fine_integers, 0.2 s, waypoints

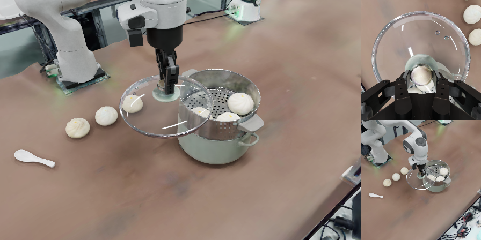R 589 61 320, 1 0 -100, -94 34 -1, 41. Camera 1017 -219 718, -55 42 -72, 59 80 1
58941,6068,32010,-17951,25652,-91,4079

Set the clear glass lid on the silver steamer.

59454,10619,32315,-18133,25718,127,48
